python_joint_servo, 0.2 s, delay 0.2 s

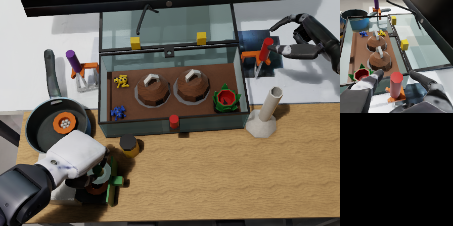R joints -61 -49 62 35 47 -3 5, 620 -215 195, 20 87 -45, 98 -19 7, 38, tips 16 90 172, 17 143 187, 0 93 117, -19 97 120, -36 103 117. L joints -34 51 -30 -39 35 22 -61, 352 167 124, -8 -15 -99, 85 -52 2, 18, tips -2 98 162, -2 138 174, 10 97 112, 24 100 112, 41 104 109. Camera 148 -4 874, 40 2 -91, -2 -100 -4
right.servo_j([-1.071, -0.852, 1.075, 0.609, 0.827, -0.055, 0.086])
right.gripper.move(0.038)
right.move_thumb(0.016, 0.090, 0.172)
right.move_index(0.017, 0.143, 0.187)
right.move_middle(0.000, 0.093, 0.117)
right.move_ring(-0.019, 0.097, 0.120)
right.move_little(-0.036, 0.103, 0.117)
left.servo_j([-0.602, 0.893, -0.519, -0.677, 0.614, 0.389, -1.067])
left.gripper.move(0.018)
left.move_thumb(-0.002, 0.098, 0.162)
left.move_index(-0.002, 0.138, 0.174)
left.move_middle(0.010, 0.097, 0.112)
left.move_ring(0.024, 0.100, 0.112)
left.move_little(0.041, 0.104, 0.109)

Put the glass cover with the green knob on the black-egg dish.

right.gripper.move(0.045)
left.servo_j([-0.476, 0.902, -0.504, -0.611, 0.660, 0.312, -0.976])
left.gripper.move(0.000)
left.move_index(-0.002, 0.137, 0.174)
